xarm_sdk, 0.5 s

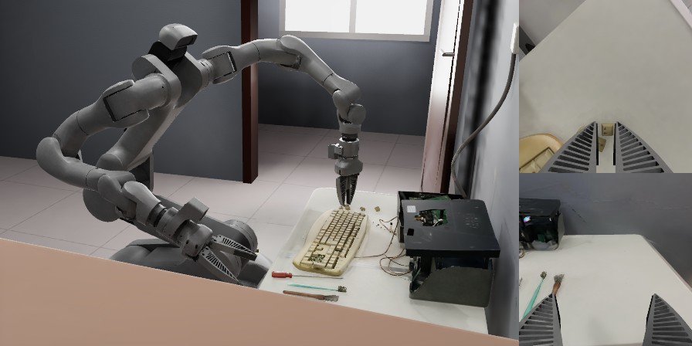R 344 -358 134, 91 0 -43, 0 -100 0, 119. L 449 406 25, 0 0 -100, 61 79 0, 21. Base. Camera 792 -1494 831, -32 88 -34, 94 34 0
right.set_servo_cartesian([344.0, -358.2, 133.6, 179.9, -64.8, 0.1])
right.set_gripper_position(844)
left.set_servo_cartesian([449.5, 406.3, 25.3, 179.9, 0.0, 142.5])
left.set_gripper_position(146)
base.move(0.0, 0.0, 0.0)

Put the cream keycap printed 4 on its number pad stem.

left.set_servo_cartesian([449.9, 405.3, 22.0, 179.9, 0.0, 142.6])
left.set_gripper_position(100)
base.move(-0.3, 0.3, 0.0)
